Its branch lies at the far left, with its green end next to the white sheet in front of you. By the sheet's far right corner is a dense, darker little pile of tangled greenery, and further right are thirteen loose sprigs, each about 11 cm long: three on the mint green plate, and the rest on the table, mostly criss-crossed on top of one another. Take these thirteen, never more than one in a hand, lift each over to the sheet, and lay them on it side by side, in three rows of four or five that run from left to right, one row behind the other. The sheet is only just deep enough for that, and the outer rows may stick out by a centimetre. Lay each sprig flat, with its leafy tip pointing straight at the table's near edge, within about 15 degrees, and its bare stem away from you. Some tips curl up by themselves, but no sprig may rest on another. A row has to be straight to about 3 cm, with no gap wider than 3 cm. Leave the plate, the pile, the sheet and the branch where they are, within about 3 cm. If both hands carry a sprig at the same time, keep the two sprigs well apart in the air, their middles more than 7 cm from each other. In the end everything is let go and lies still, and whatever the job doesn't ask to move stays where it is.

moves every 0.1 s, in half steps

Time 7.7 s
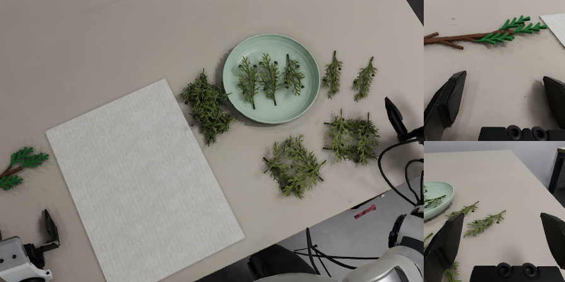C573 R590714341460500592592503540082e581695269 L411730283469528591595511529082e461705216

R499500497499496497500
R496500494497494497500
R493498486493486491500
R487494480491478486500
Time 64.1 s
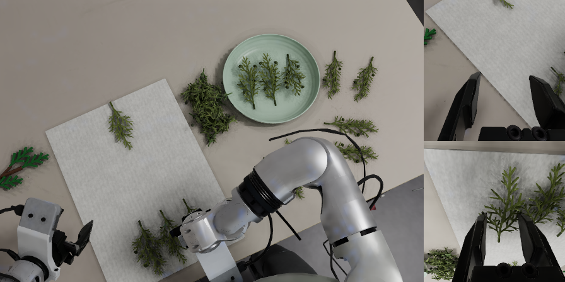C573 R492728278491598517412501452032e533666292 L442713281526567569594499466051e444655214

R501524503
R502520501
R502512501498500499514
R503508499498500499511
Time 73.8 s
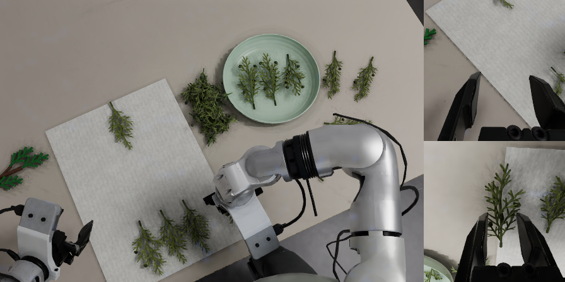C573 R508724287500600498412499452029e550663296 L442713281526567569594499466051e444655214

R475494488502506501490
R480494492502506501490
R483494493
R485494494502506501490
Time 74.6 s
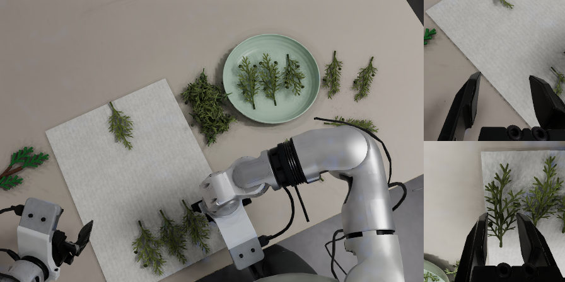C573 R503724284501600499410500457029e545664296 L442713281526567569594499466051e444655214

R490496498e488486497
hold
hold
hold
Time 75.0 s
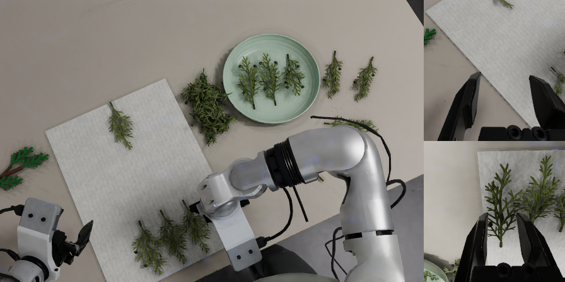C573 R503723284501600499410500457029e544662295 L442713281526567569594499466051e444655214

hold
R498506499
R499516497
R498524499
R502530501
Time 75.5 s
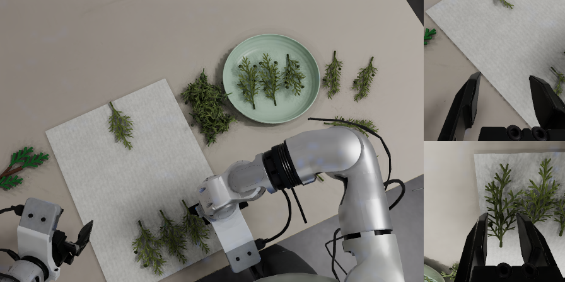C573 R502725283501600499410500457029e543663295 L442713281526567569594499466051e444655214

R501530503
R501528503
R501522503
R502516501
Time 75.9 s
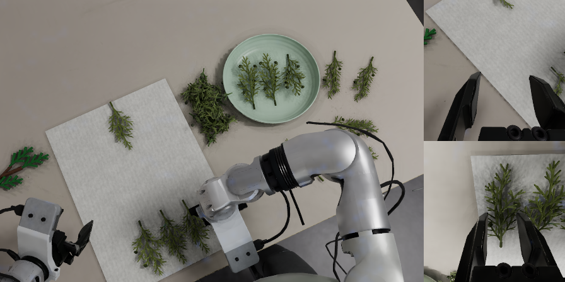C573 R502730283501600499409500458029e543666295 L442713281526567569594499466051e444655214

R502510501500500500514
R502506501500500500511
R502504501500500500508
hold
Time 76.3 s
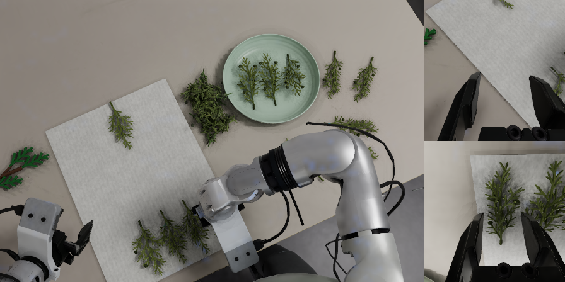C573 R502730283500600499409500458039e543666295 L442713281526567569594499466051e444655214

hold
hold
R500488500
R500476500
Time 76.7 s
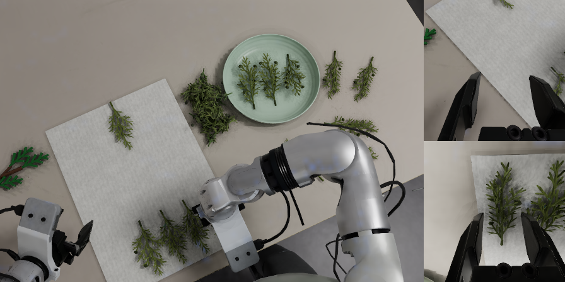C573 R502730284501600499409500458039e543666295 L442713281526567569594499466051e444655214

R501460498
R497450497
R497452501499504502500
R495456502499508504500
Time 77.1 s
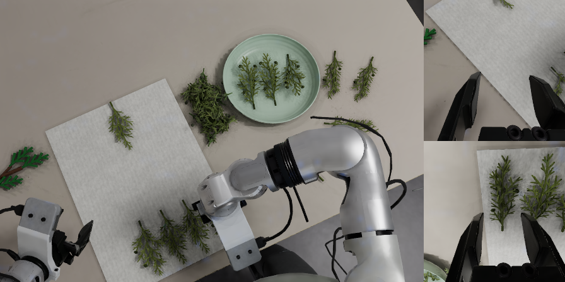C573 R503723284500600499409500459039e545662295 L442713281526567569594499466051e444655214

R497470512496518509506
R496480520495524513506
R496488531495532517500
R496492533494536519500
